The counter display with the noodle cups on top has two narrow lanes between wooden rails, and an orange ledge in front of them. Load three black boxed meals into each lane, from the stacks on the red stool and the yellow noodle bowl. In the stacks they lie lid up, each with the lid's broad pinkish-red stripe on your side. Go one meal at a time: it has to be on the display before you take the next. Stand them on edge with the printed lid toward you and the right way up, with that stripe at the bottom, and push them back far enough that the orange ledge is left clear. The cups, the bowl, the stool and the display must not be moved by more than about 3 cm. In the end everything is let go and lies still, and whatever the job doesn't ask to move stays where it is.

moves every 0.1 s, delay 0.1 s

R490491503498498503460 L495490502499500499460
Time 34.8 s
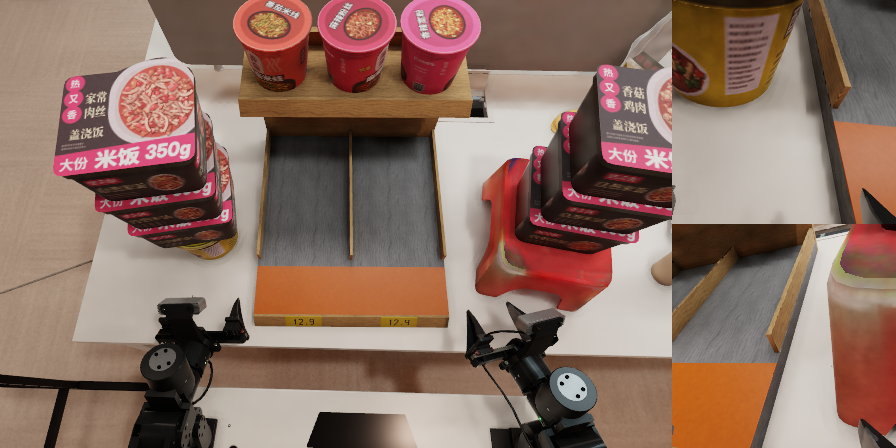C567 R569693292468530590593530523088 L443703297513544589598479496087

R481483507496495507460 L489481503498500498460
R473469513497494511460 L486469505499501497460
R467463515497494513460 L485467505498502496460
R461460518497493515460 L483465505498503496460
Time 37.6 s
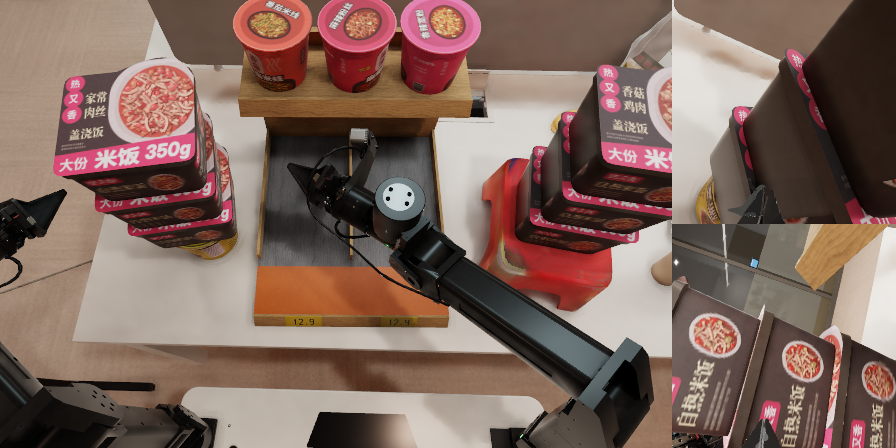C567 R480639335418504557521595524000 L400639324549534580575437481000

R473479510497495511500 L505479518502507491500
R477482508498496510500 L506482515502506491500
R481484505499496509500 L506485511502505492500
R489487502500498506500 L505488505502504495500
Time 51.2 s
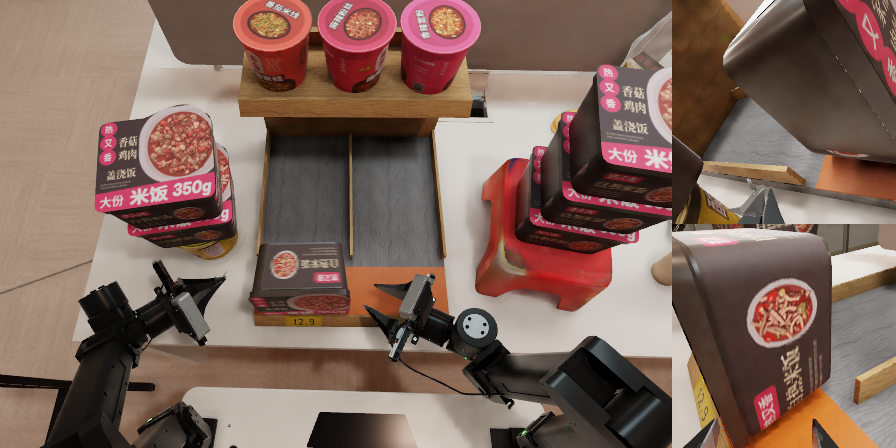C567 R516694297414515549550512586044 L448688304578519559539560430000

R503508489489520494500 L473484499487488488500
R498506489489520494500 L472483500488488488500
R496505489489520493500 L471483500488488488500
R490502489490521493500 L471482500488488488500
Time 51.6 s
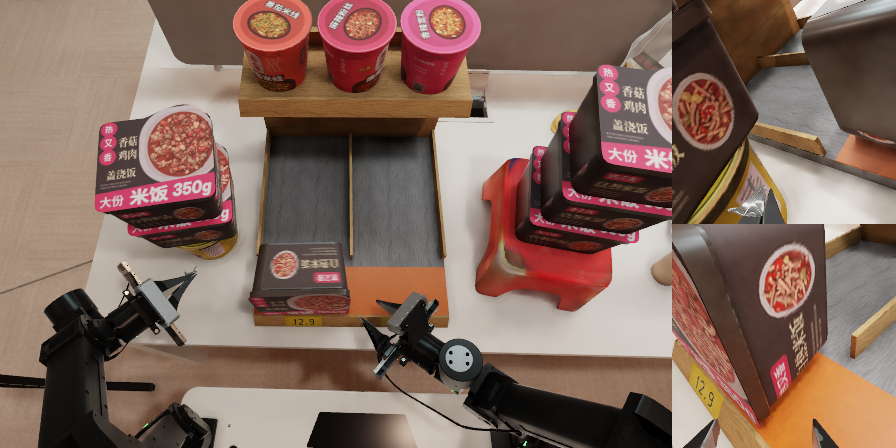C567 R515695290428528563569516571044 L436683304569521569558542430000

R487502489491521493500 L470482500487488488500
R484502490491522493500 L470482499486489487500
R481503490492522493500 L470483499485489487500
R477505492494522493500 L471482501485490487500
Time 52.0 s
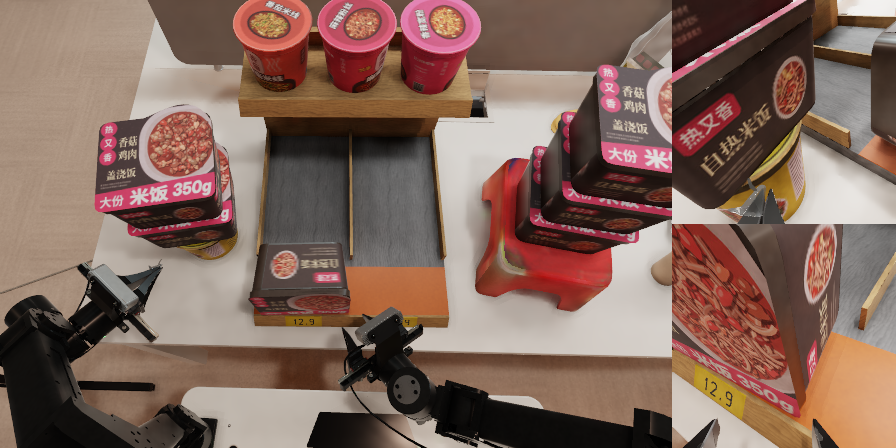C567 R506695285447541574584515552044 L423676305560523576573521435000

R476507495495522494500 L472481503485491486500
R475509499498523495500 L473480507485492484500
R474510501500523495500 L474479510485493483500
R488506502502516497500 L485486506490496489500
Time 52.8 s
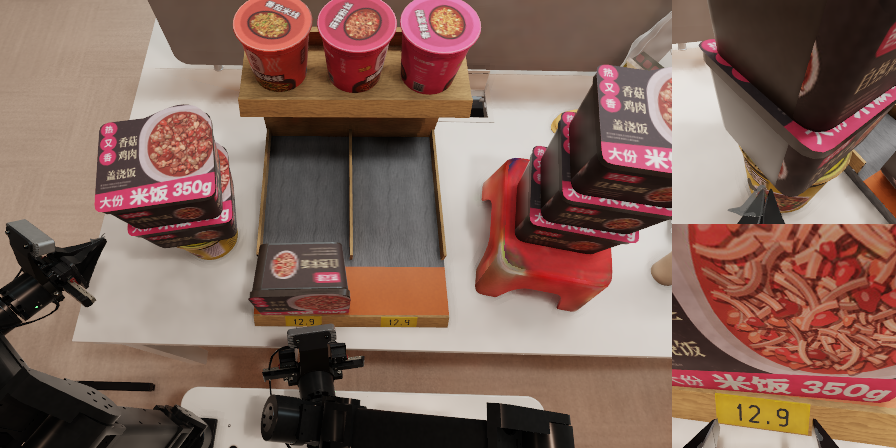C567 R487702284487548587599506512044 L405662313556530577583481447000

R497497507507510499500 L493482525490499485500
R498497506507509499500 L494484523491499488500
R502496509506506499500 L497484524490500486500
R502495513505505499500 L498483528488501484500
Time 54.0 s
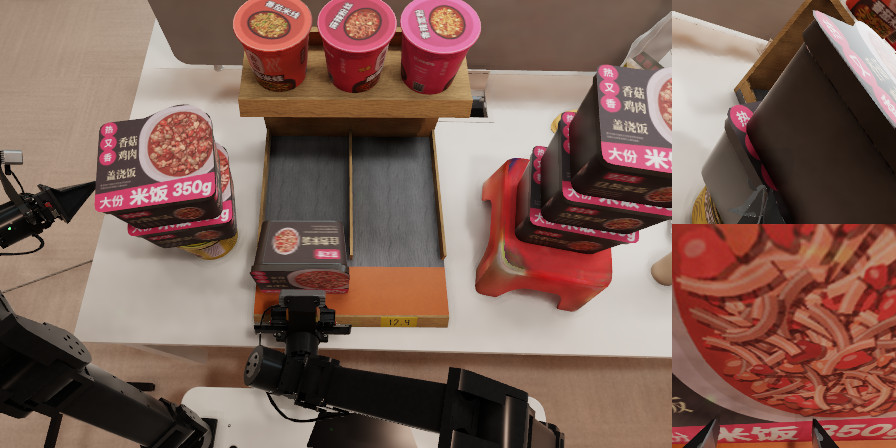C567 R485703304499541591600505499044 L403653333568530567567438460000

R501494531 L501496501
R500496520 L501496501
R501496517 L501497500
R501496516 L501498500
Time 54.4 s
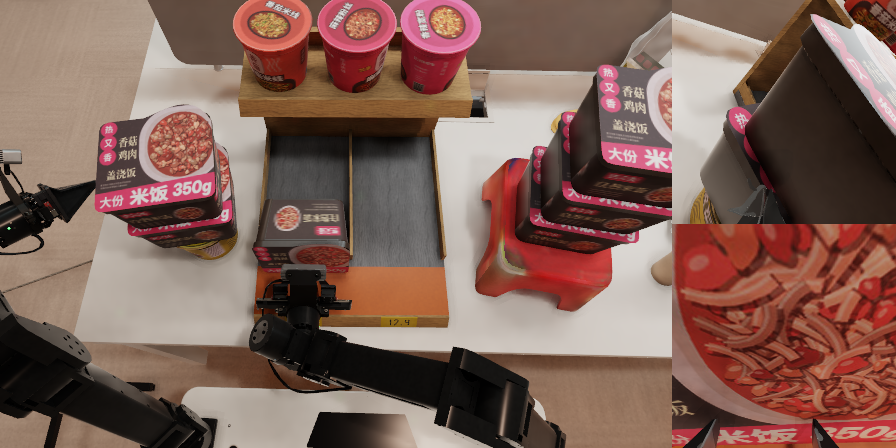C567 R486702313499541591600505499044 L403652333568530567567437460000

R501495517
R501495515
R501495513
R502496512
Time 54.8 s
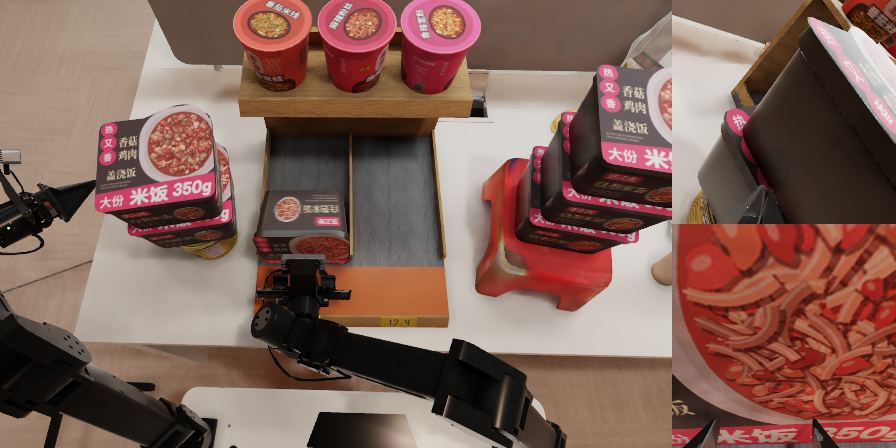C567 R485702318499541591600504499044 L404652333569529567566437459000

R502496512
R502496512
R502495511
R502495507
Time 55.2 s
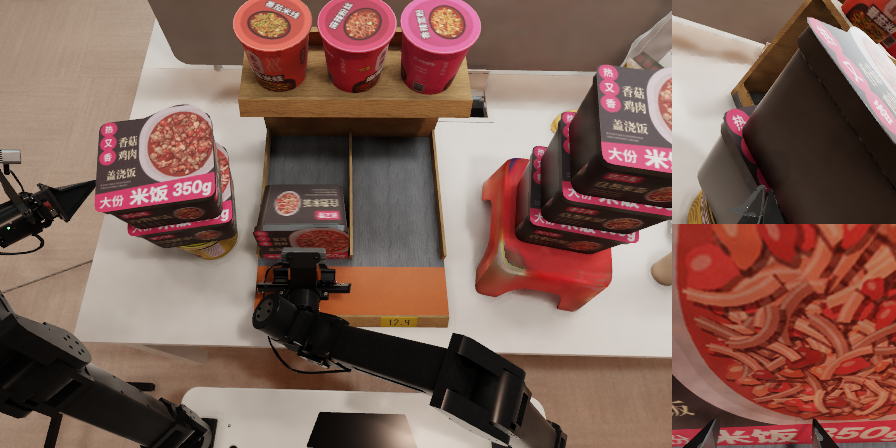C567 R485702321499541591600505499044 L404652333569529567566437459000

R502496505
R502496504502502501500
R502495504502502501500
R502495504
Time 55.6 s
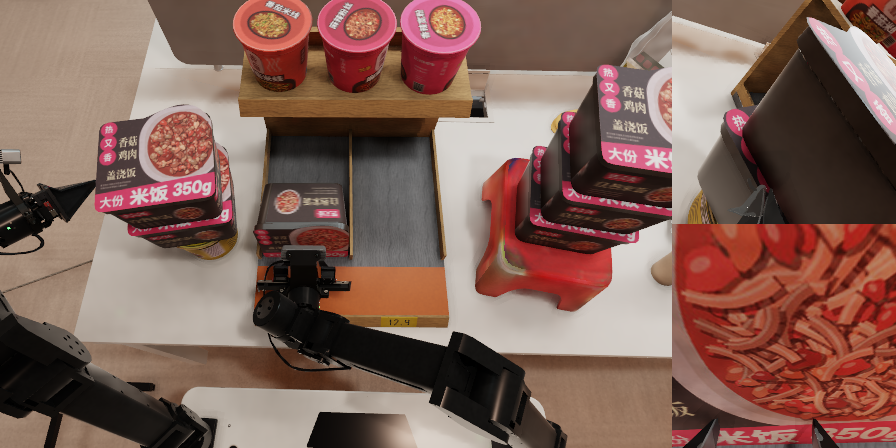C567 R485702321499541591600505499044 L404652333569529567566437459000

R502495504
R502495503
R502496502
R501496502
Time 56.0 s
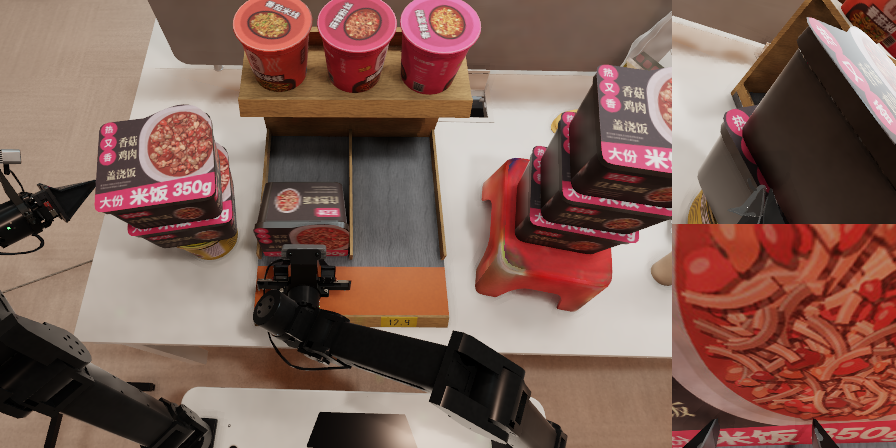C567 R485702322499541591600505499044 L404652333569529567566437459000

R501497501
R501498501
hold
hold
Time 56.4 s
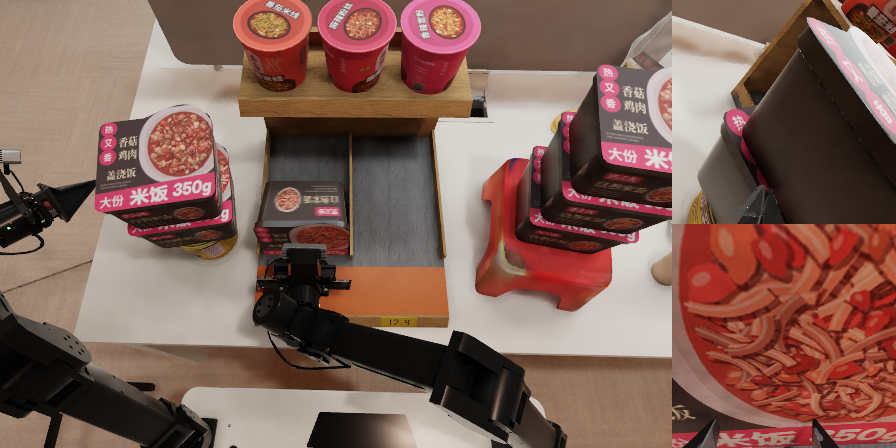C567 R486701322500540592600505498044 L404652333569529567566437459000

R499491491498497503460
R497482482496495506460
R491469477493491510471
R485465473491487512491
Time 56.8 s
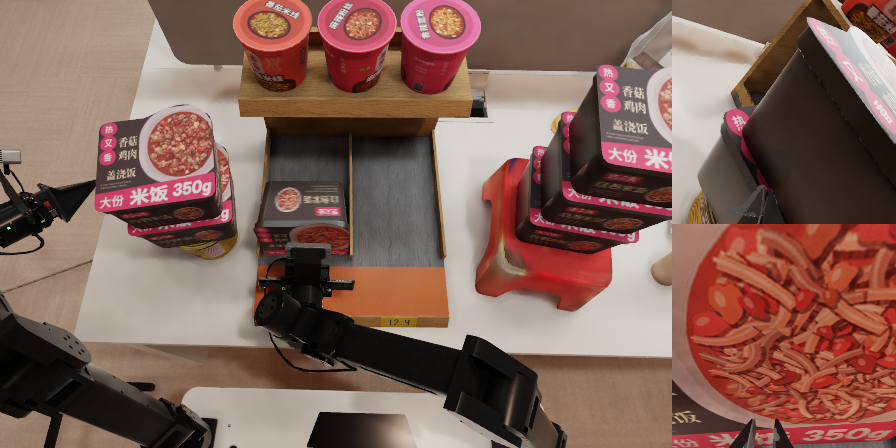C567 R486695320497540591600510499005 L404652333569529567566437459000

R481463479490485513500
R479461484489485513500
R478461491489484514500
R479462495489484514500
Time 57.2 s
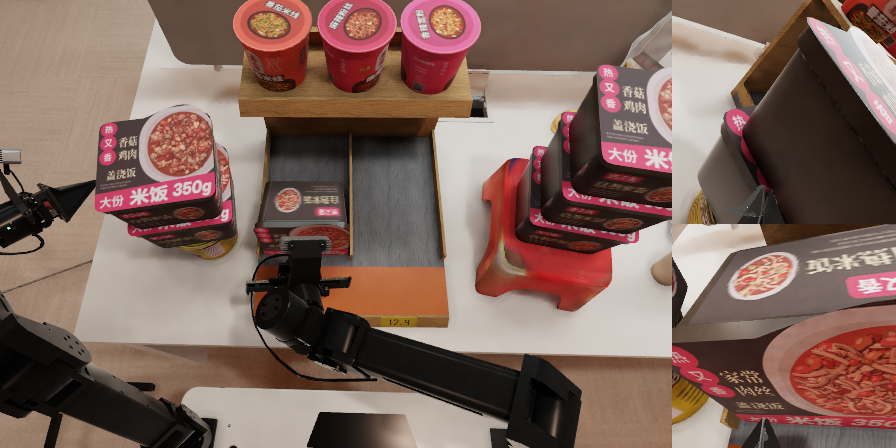C567 R480679315476546585595527512000 L404652333569529567566437459000

R480466502489485514500
R480468504489484514500
R481471509490484515500
R481473514490484515500
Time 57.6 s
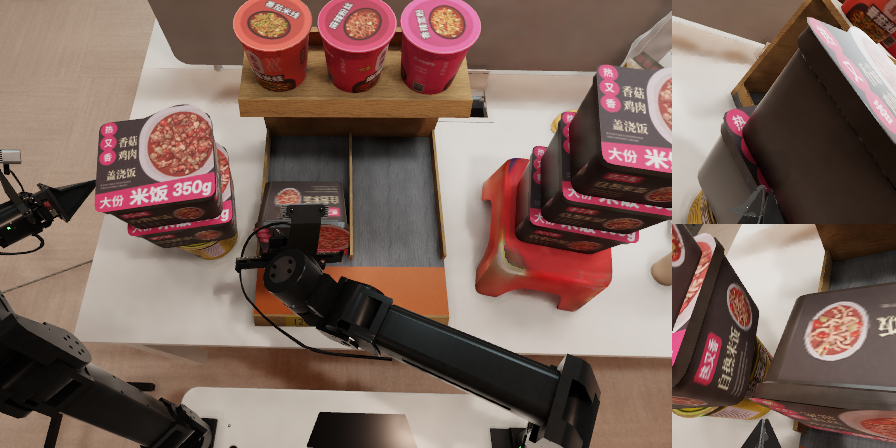C567 R474666318458548577587544520000 L404652333569529567566437459000

R482478518491484514500
R483486520491485513500
R486493513492487509500
R486495510493488509500
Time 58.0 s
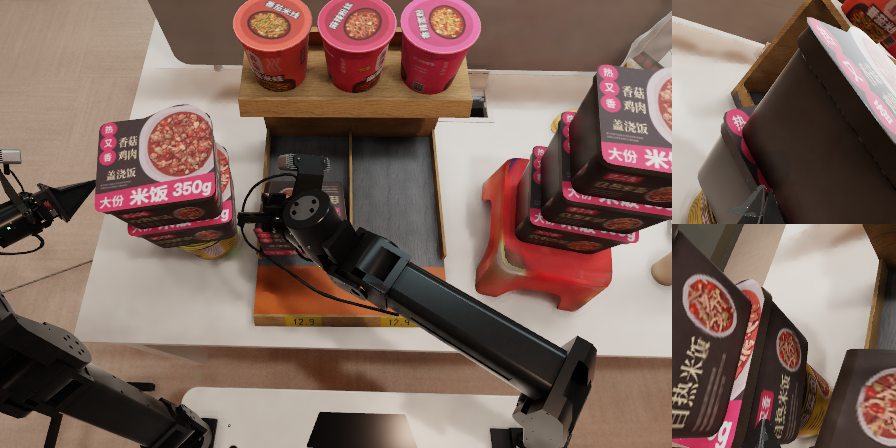C567 R470655330438544565573563527000 L404652333569529567566437459000

R484495507494488509500
R485496507494489508500
R487496506495490507500
R490498500496492505500
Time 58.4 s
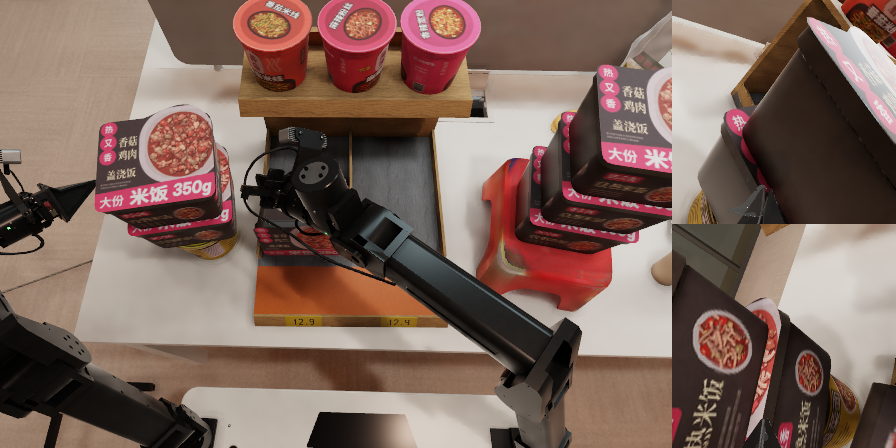C567 R467653337429541558564571529000 L404652333569529567566437459000

R489501496496492504500
R487501495496491505500
R487500496496491505500
R488500497496492505500
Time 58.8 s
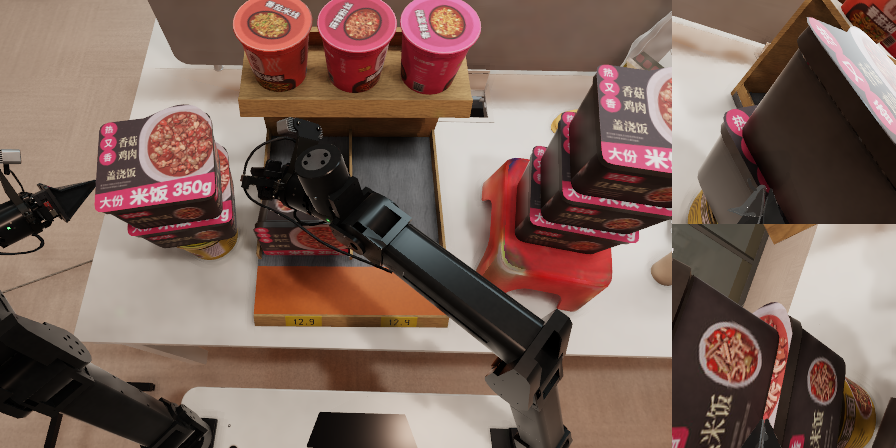C567 R465653340424539553559575530000 L404652333569529567566437459000

R488499497497492505500
R488499496497492505500
R489499494497493504500
R492498493498494503500
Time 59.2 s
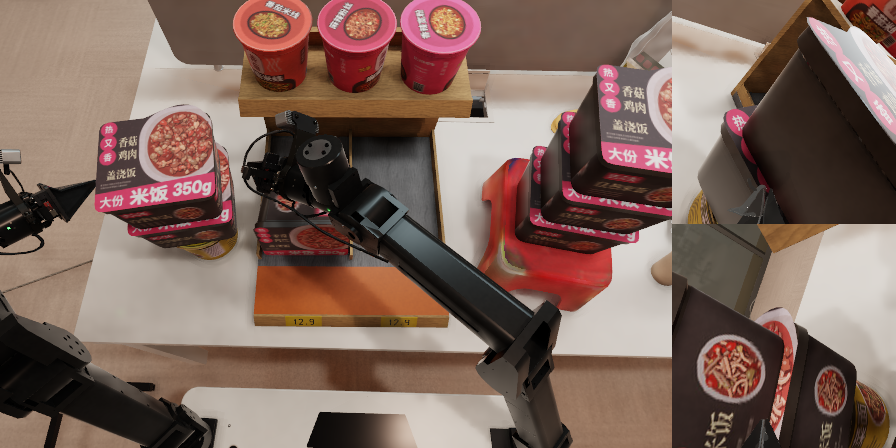C567 R463653342421537549555578530000 L404652333569529567566437459000

R493498492498495502500
R493499491499495502500
R494500491499495501500
R494500492498496501500
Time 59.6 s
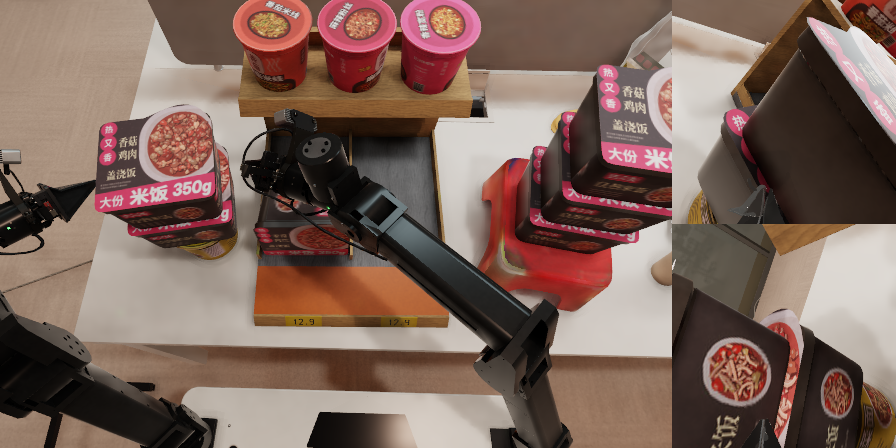C567 R463652342420536548553579530000 L404652333569529567566437459000

R496500493499497501500
R497501495
R498500497
R499497499
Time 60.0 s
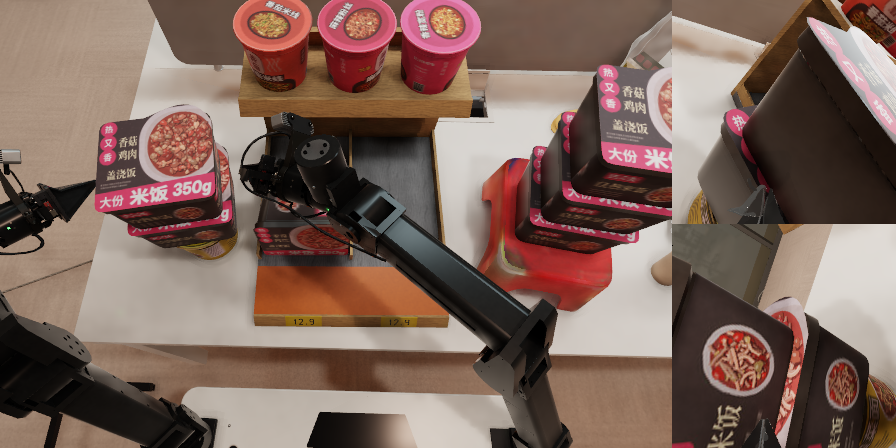C567 R462653340418536545552580530000 L404652333569529567566437459000

R500498499
hold
hold
hold
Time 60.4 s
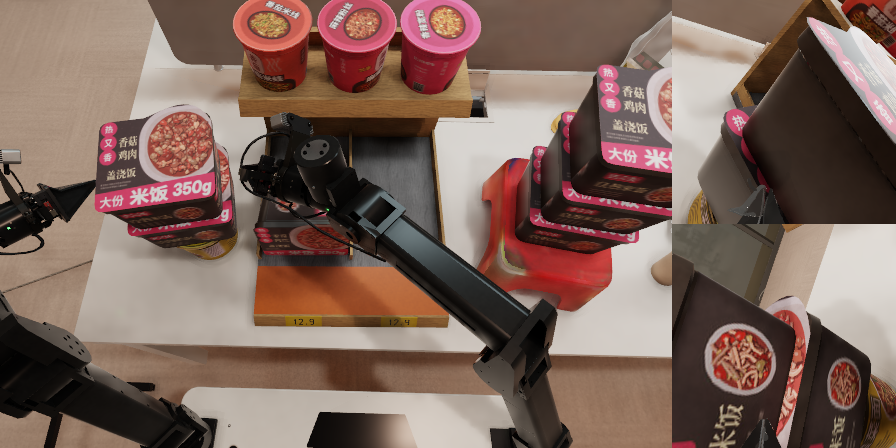C567 R461653340418536545552580531000 L404652333569529567566437459000

hold
R491497498499500501500 L510499502
R481497496498500501500 L520499503
R477501496 L522497504
R480510497496501498500 L518498504
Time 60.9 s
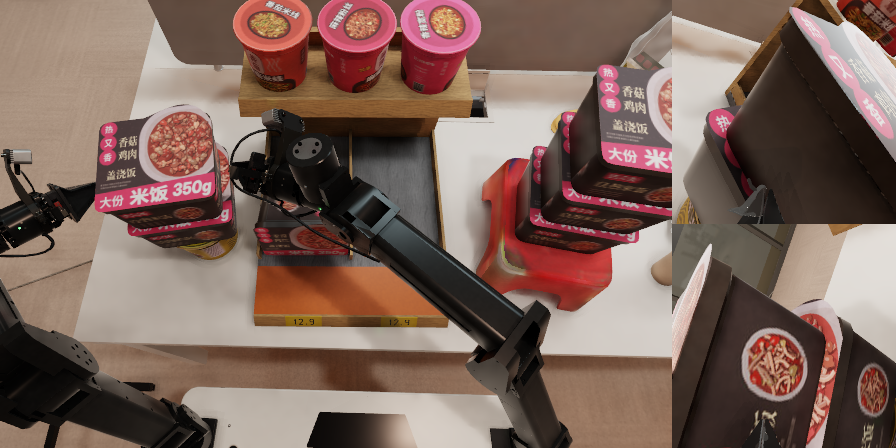C567 R458649339417533544549581532000 L407652333569528567566437459000

R485509495497499499500 L513498503499500498500
R486505490498497501500 L511497502499501497500
R482501483499493502500 L515494500499503495500
R476498477500491504500 L519492499500505494500
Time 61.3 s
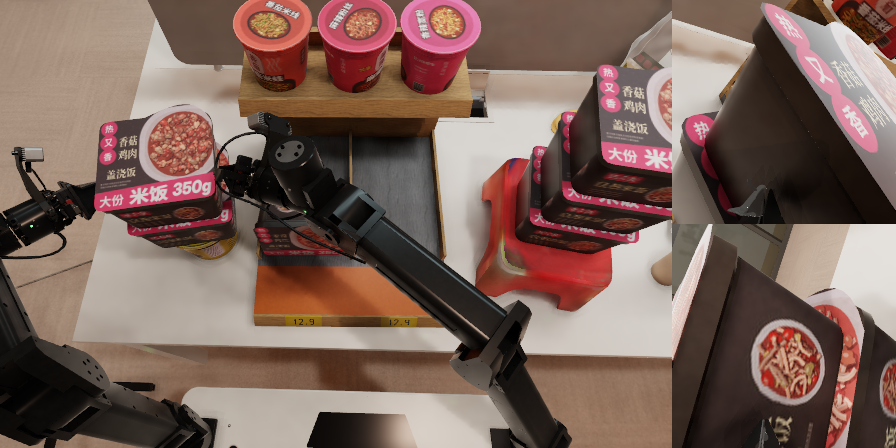C567 R453650338417534544549582530000 L412651334568528568566437460000

R479488476502490505500 L521485498501505494500
R481478476503490507500 L523478497503505494500
R485469473505489508500 L527470494505506495500
R489461469507487510500 L530463491508508495500
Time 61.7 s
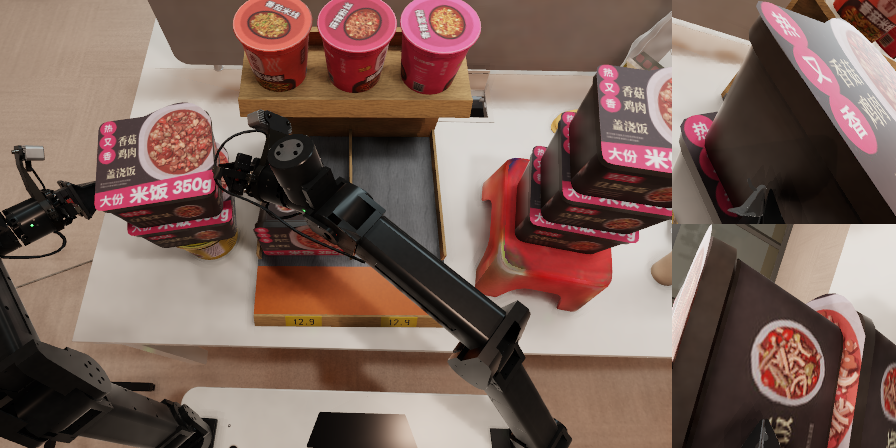C567 R453649339417534545549582529000 L412650334567530568568438460000

R500462463512484512500 L539462484512510497500
R508464458516481514500 L546464479516512499500
R500469463514481512500 L538471484514511498500
R501474462516480512500 L537476484516512499500
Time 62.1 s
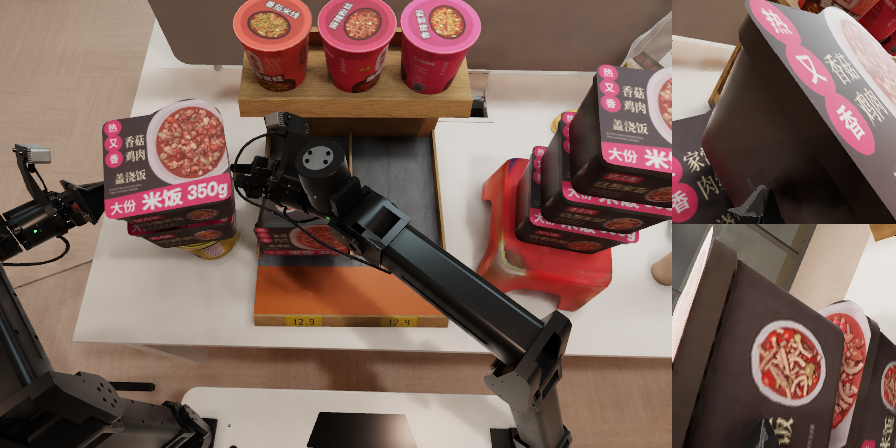C567 R460642335414524545543581539000 L420643329568529567570447452000

R508483456518478512500 L542480479519513500500
R503485461514481510500 L536478483516512498500
R504485463516481510500 L536478483518513499500
R511490459519480510500 L540483479520514501500
